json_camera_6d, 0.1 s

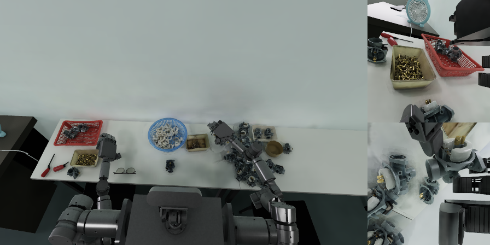R 232 80 1380, -4 30 95, 18 94 -29, 38, tips -59 -71 133, -83 -140 146, -39 -119 125, -6 -90 64. L -525 180 1283, -60 40 69, -35 -91 22, 108, tips -60 56 144, -85 177 130, -65 205 125, -11 105 33. Camera 1284, 0 -57 -82
{"right": {"position": [0.232, 0.080, 1.380], "rotation": [0.982, -0.162, 0.097, 0.183, 0.940, -0.288], "gripper": 0.038, "thumb": [-0.059, -0.071, 0.133], "index": [-0.083, -0.140, 0.146], "middle": [-0.039, -0.119, 0.125], "ring": [-0.006, -0.090, 0.064]}, "left": {"position": [-0.525, 0.180, 1.283], "rotation": [-0.716, 0.112, -0.689, -0.355, -0.908, 0.221], "gripper": 0.108, "thumb": [-0.060, 0.056, 0.144], "index": [-0.085, 0.177, 0.130], "middle": [-0.065, 0.205, 0.125], "ring": [-0.011, 0.105, 0.033]}}

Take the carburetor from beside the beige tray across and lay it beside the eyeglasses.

{"right": {"position": [0.235, 0.069, 1.353], "rotation": [0.974, -0.176, 0.140, 0.205, 0.950, -0.236], "gripper": 0.036, "thumb": [-0.059, -0.071, 0.133], "index": [-0.083, -0.139, 0.146], "middle": [-0.039, -0.119, 0.125], "ring": [-0.006, -0.090, 0.064]}, "left": {"position": [-0.525, 0.180, 1.283], "rotation": [-0.716, 0.112, -0.689, -0.354, -0.909, 0.221], "gripper": 0.111, "thumb": [-0.059, 0.057, 0.144], "index": [-0.085, 0.176, 0.130], "middle": [-0.064, 0.204, 0.126], "ring": [-0.011, 0.105, 0.032]}}
